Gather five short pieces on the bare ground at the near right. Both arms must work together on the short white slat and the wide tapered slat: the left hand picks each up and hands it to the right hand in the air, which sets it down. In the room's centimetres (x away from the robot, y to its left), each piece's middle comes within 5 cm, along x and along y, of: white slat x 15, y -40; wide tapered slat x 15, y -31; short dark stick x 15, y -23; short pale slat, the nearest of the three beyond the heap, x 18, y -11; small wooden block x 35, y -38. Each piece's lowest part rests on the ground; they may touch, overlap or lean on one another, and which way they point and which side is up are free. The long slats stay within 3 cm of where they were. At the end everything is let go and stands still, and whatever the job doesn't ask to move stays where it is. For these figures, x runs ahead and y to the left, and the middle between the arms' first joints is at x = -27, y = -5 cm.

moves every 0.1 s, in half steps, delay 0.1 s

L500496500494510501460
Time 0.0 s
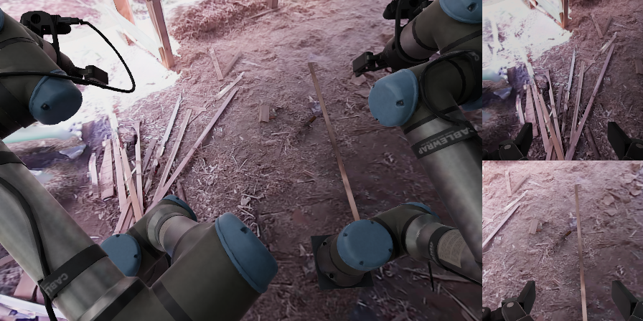C560 R584631392498588547600500505088 L404628381497587549600501504088

L500492500488520504460
L500492500490516503460
L500498500496506502465
L500500500500500500482
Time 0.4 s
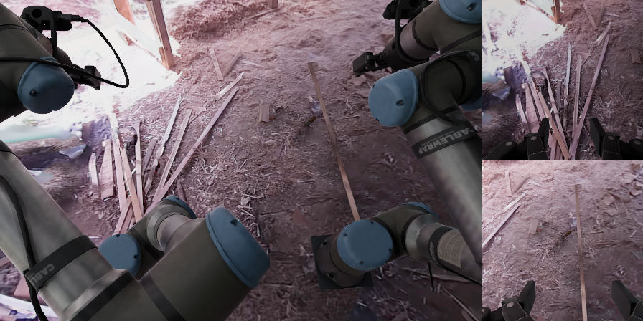C560 R584631392498588547600500505088 L404627381500589545600503496049

L500500500500500500487
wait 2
L499498503
L495494512498502501500
L488490529497504499500
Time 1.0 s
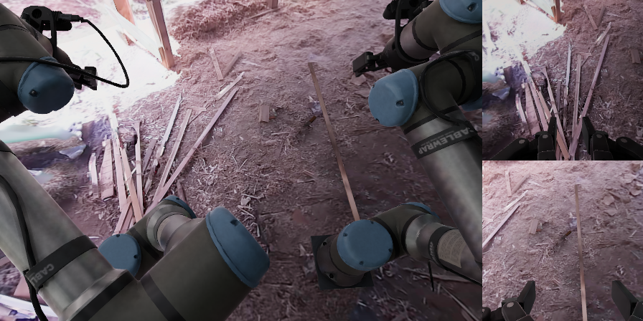C560 R584631392498588547600500505088 L404627381500589545600502496034

L480486547497506499500
L472486565495506498500
L468486583495508498500
L467492602493510499500
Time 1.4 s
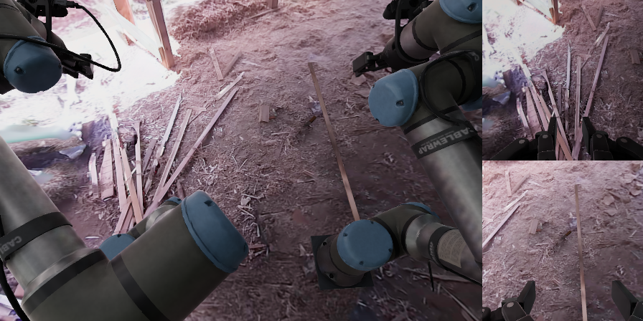C560 R584631392498588547600500505088 L400625390502590543600502492034

L468500622493512499500
L471514641491514500500
L476528657490514499500
L486546671490516499500
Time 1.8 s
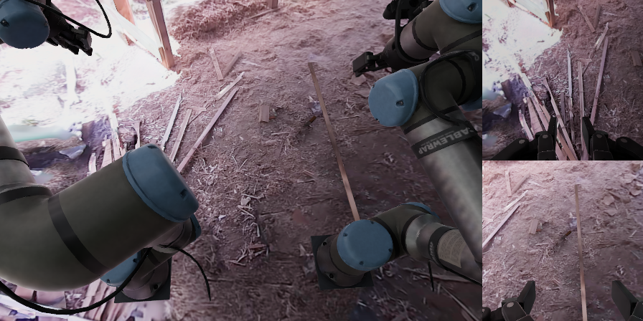C560 R584631392498588547600500505088 L395626413506593537599500484034

L498566685491516500500
L515590696489516501500
L532612701489516501500
L552634701488518502500
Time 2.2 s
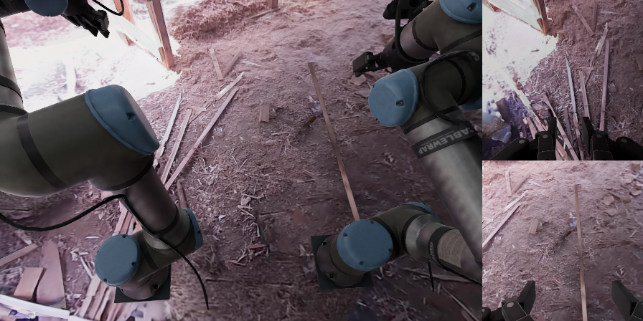C560 R584631392498588547600500505088 L395639447509595531597499474034

L570656696490518503500
L589676686488518504500
L607694672488518504500
L623708652488518504500
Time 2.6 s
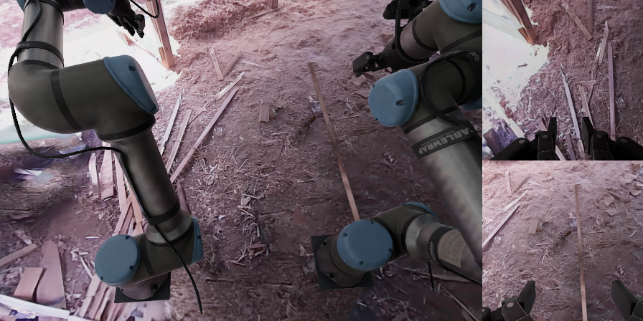C560 R584631392498588547600500505088 L408668483510597523593499463034

L634716630491516505500
L639720606491516505500
L641720585491516505500
L639716563491514505500
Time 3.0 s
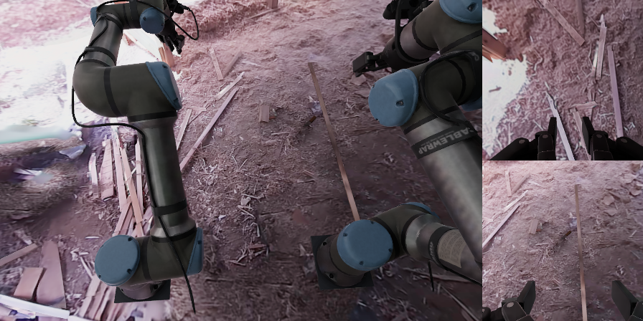C560 R584631392498588547600500505088 L433707506510598516588499453034

L634704541494512506500
L624688524496512505500
L612668510496512505500
L594644501496510505500
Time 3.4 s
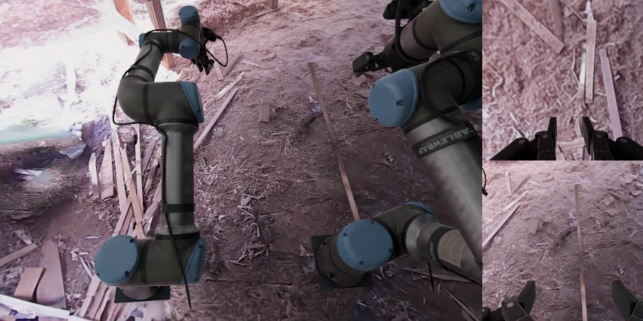C560 R584631392498588547600500505088 L457744514508599511584499446034

L577618495496506505500
L555588493496504502500
L534554495
L514524497
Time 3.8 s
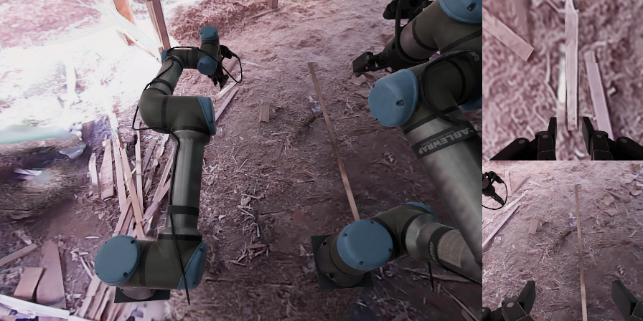C560 R584631392498588547600500505088 L470764513506599508582500443034

L504506500
hold
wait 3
L500526496498502501500
L499572485494502506500
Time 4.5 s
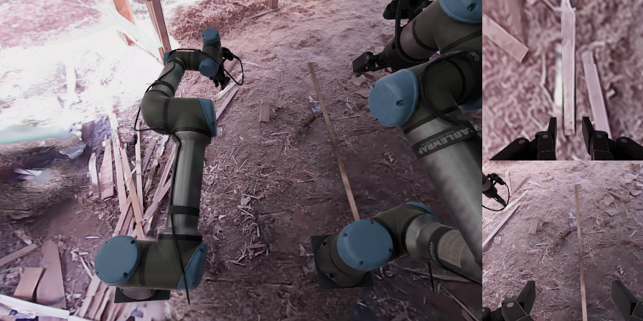C560 R584631392498588547600500505088 L471766513506600508582500443034

L496590480492502507500
L497558486494500506500
L498518496
hold
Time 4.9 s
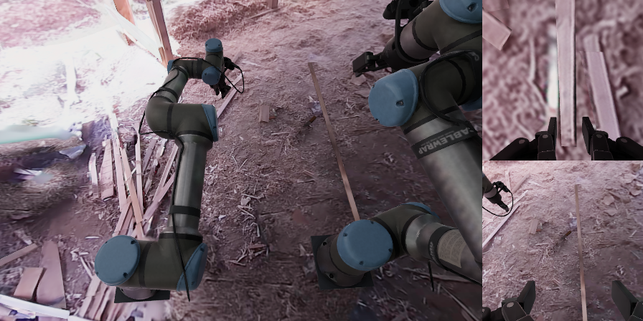C560 R584631392498588547600500505088 L471778510503600504581500442034

hold
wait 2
L500504500
L500508500
L500510500
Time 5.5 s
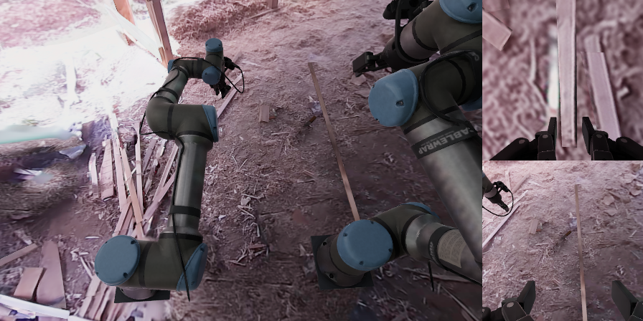C560 R584631392498588547600500505088 L470778510503600504582500442034

L500508500
L500504500500500500466
L500500500500500500466
L500500500500500500468
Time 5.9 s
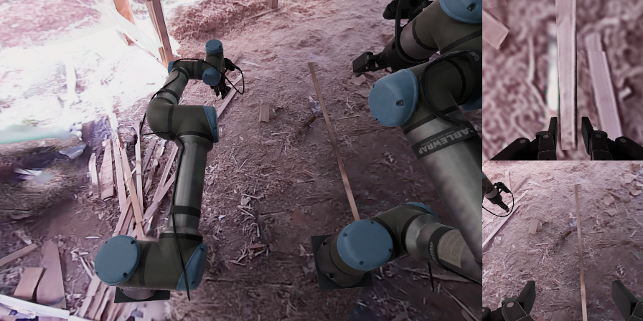C560 R584631392498588547600500505088 L470779510503600504582500442026

L500500500500500500481
L500500500500500500481
L500500500500500500481
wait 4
L500488500
L500476500
L500438500
L501408502
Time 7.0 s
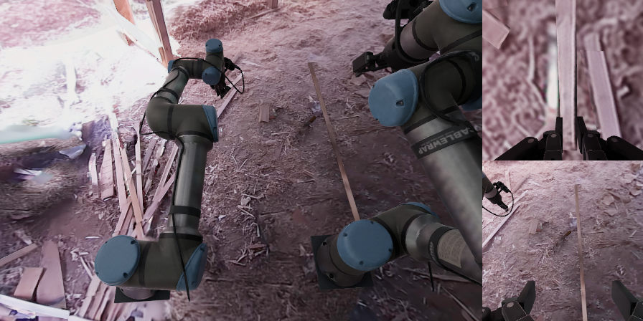C560 R584631392498588547600500505088 L470777510503600503582500442019

L501382502
L501376502
L499416503
L499462503
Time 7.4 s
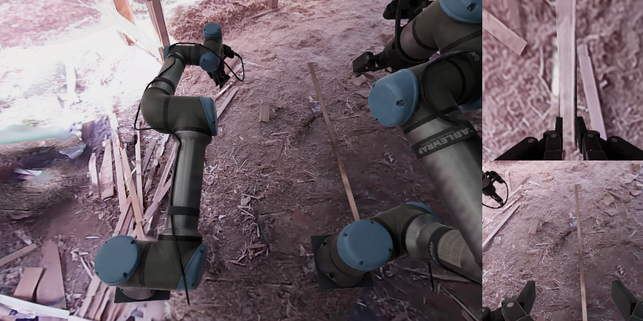C560 R584631392498588547600500505088 L471758510503600503582500442019

L499494503
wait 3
L502498499
L510500493
L521502484500496500490
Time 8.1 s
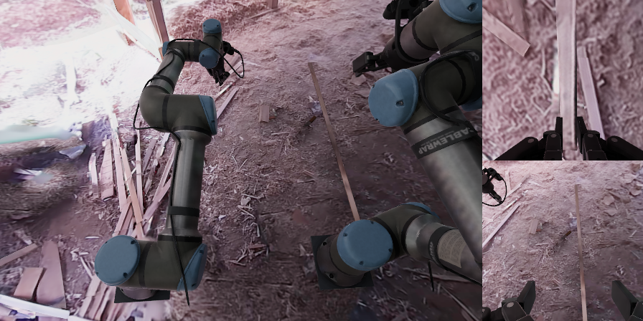C560 R584631392498588547600500505088 L471756510503600504582500442019

L533502473
L542504464500492500490
L549504451500492500490
L554506441500490500490
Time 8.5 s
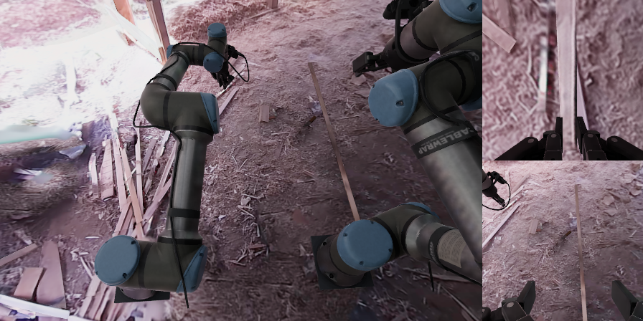C560 R584631392498588547600500505088 L477758504503600503583499445019

L560506426500492500490
L563508414500490500490
L563508398500488500490
L561508385500488500490
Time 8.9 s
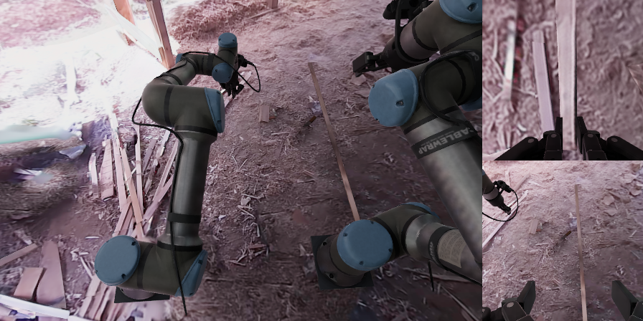C560 R584631392498588547600500505088 L488760490503600503587499450019

L560508372500488500490
L555506361500488500490
L549506351500486500490
L540504342500486500490
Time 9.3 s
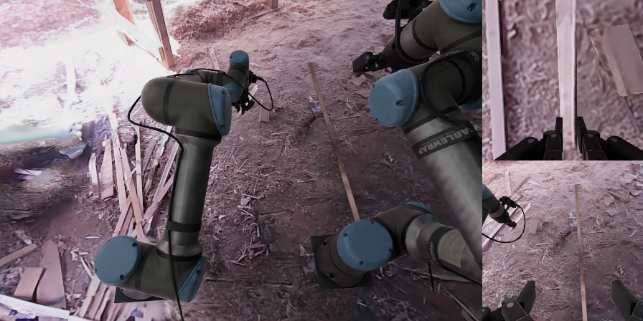C560 R584631392498588547600500505088 L498762466502600503590499457019

L533502334500488500490
L525500332500488500490
L518500331500488500490
L508498334501488502490
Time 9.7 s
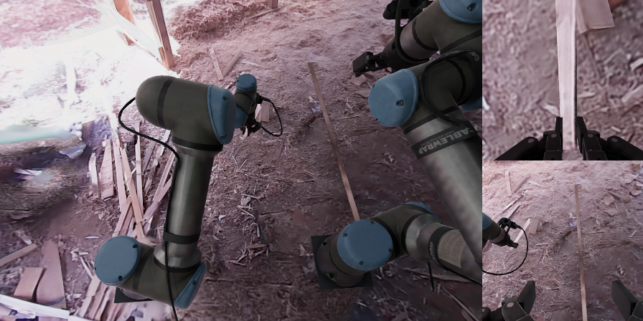C560 R584631392498588547600500505088 L504763435502600502594499465019

L502496340501488502490
L496494350500490500490
L492496359500490500490
L489494374500492500490
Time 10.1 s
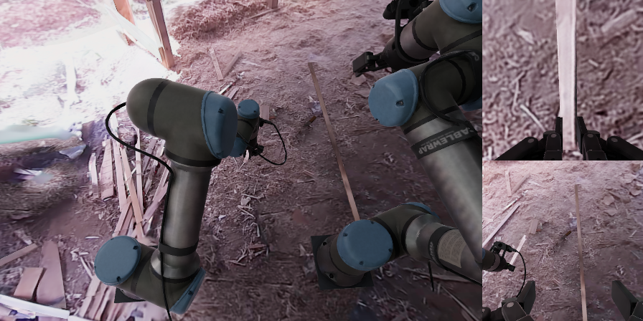C560 R584631392498588547600500505088 L504763406501600502596500472019

L489494392500492500490
L487494414
L491496437500496500490
L495498462
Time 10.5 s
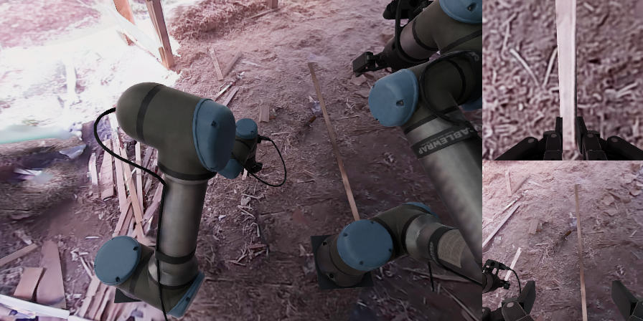C560 R584631392498588547600500505088 L502762386501600502597500476019

L499498485
L500498496
hold
hold
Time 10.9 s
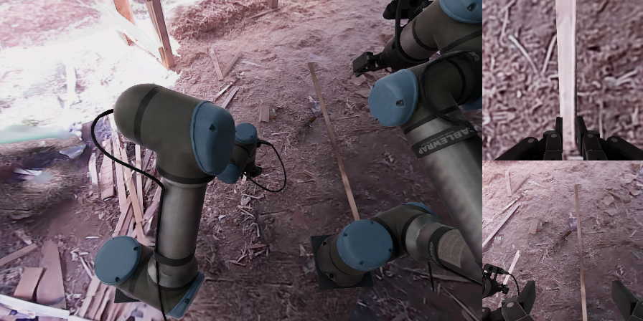C560 R584631392498588547600500505088 L501762383501600502597500477019

hold
L500506500
L500516500
L500524500
L502526499500498500490
L502524499
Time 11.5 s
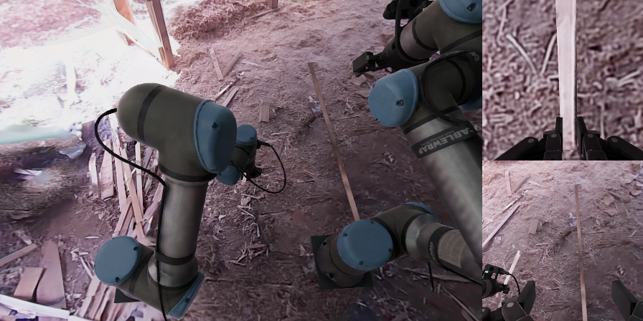C560 R584631392498588547600500505088 L501764383501600502597500477019

L500522500
L500518500
L500516500
L500510500500500500525
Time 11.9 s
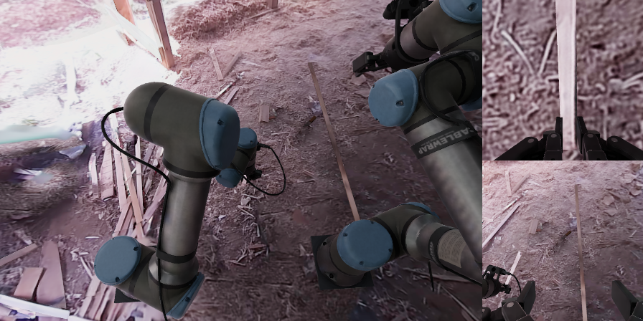C560 R584631392498588547600500505088 L501768383501600502597500478019

L500504500500500500525
L500494500500500500525
L500486500498500501516
L500456500
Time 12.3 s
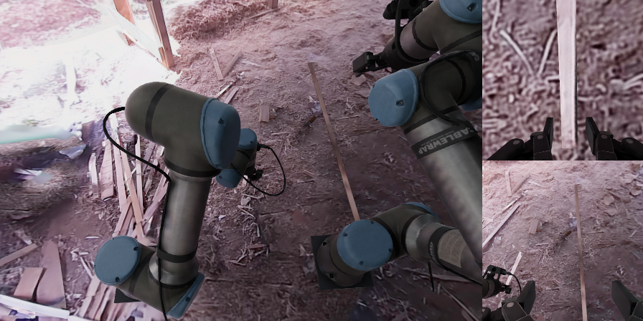C560 R584631392498588547600500505088 L501768383501600502597500478043

L500430500
L501398502
L500388500
L500422500
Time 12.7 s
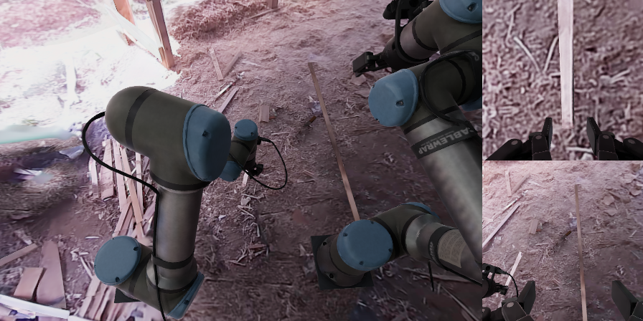C560 R584631392498588547600500505088 L501754383500600502597500478045

L501468502
hold
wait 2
L481504503500496500500
L432508505500486500500
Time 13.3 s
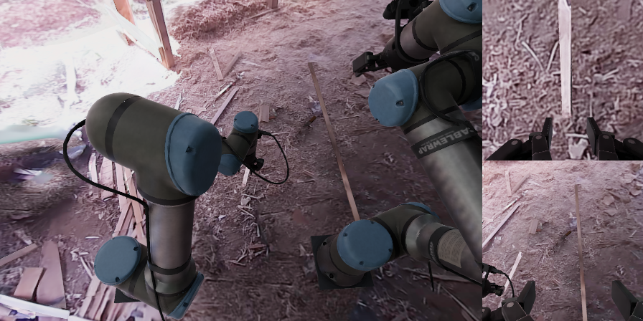C560 R584631392498588547600500505088 L501747383500600502597500478045

L366512500498472501500
L313514487496460500500
L290516466496452500500
L292516440495448498500
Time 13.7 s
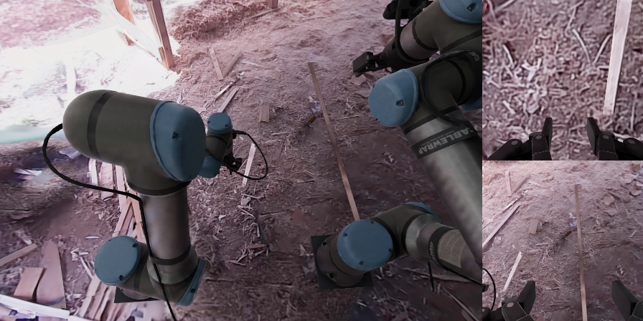C560 R584631392498588547600500505088 L476750382500600500600500496045

L315514418495448498500
L350510413495452498500
L394508421497462499500
L439504446497476499500
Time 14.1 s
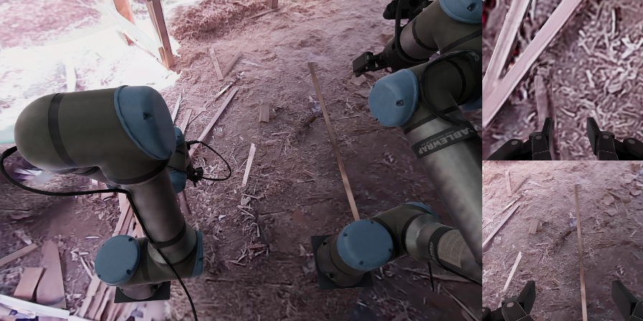C560 R584631392498588547600500505088 L444753368501600497596500528045

L475502475500490500500
L494500494
hold
hold
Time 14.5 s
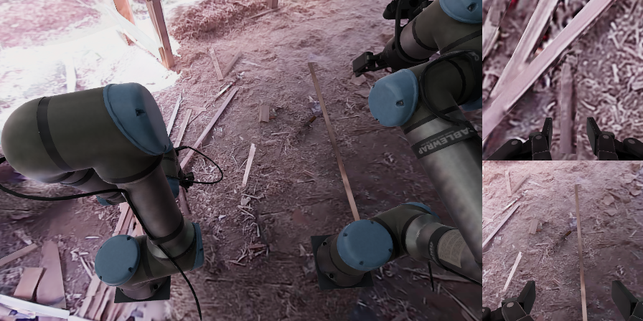C560 R584631392498588547600500505088 L439753363501600497594500535045

hold
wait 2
R500496500492508502460
R499492498481514503460
R500492500486512503460
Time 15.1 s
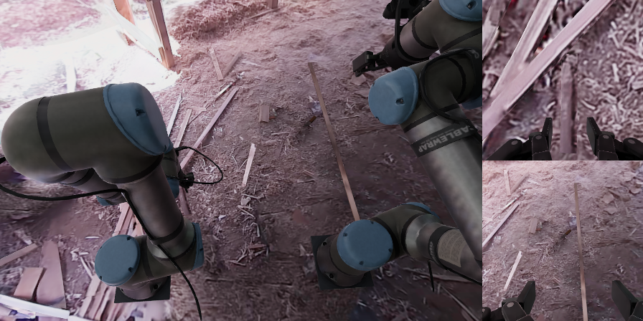C560 R583631392498589545600500503080 L439753363501600497594500535045

R500498500494504501473
R502500499500500500488
hold
hold
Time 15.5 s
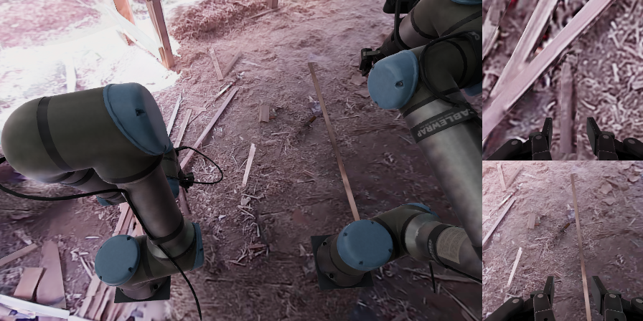C560 R583630392499591541600501499047 L439753363501600497594500535045

R497500506
R484504520499502503500
R462508543496504505500
R438516566492506507500
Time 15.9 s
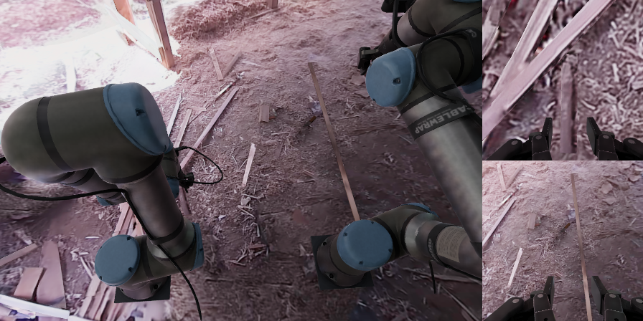C560 R582631394499592540600502498047 L439753363501600497594500535045

R417524586490506507500
R398536601489506508500
R378550611487508509500
R359568617484510509500
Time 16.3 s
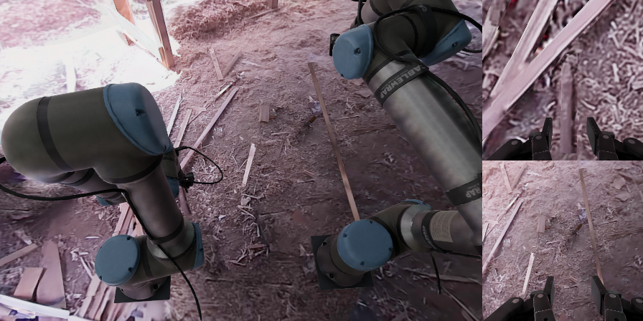C560 R566636410496594534600507494047 L439753363501600497594500535045

R340588621482512510500
R326610619480512509500
R315632612480514509500
R306652600478514505500
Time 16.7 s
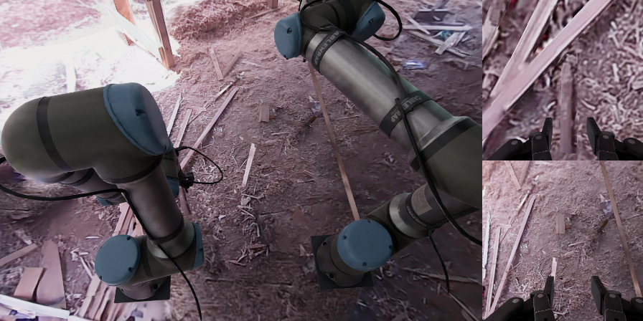C560 R537653432492597523598511486047 L439753363501600497594500535045

R302672584480516504500
R303690565479516502500
R310704544479516502500
R318710526479516500500
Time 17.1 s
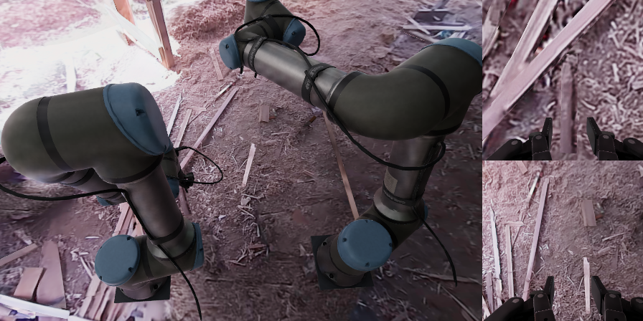C560 R501685447491599511596511474047 L439753363501600497594500535045

R334714508480514497500
R352710491482514496500
R373700480482512496500
R393684471485512497500
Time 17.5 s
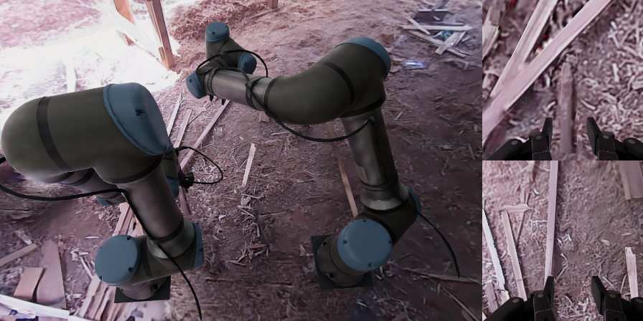C560 R471724448493600499593506464047 L439753363501600497594500535045

R412662468486510496500
R433634468491508496500
R452600474494506497500
R473560483
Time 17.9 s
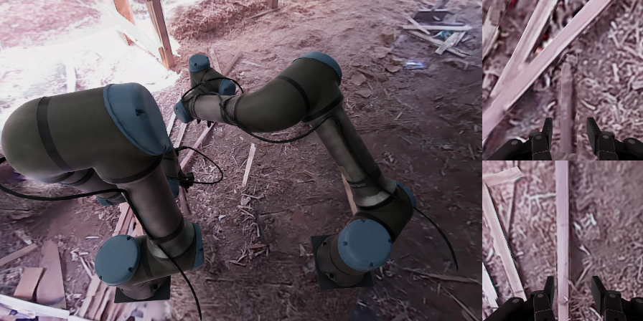C560 R456752443495600492591501458047 L439753363501600497594500535045

R488526491
R496506497
hold
hold
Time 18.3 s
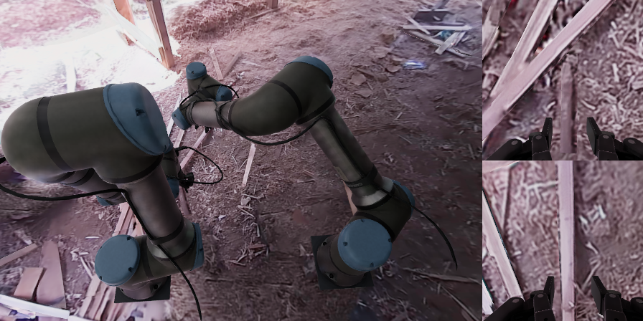C560 R453757441496599491591500458047 L439753363501600497594500535045

hold
R497530499
R491584500500496500500
R491604500
R494568501
R498518501
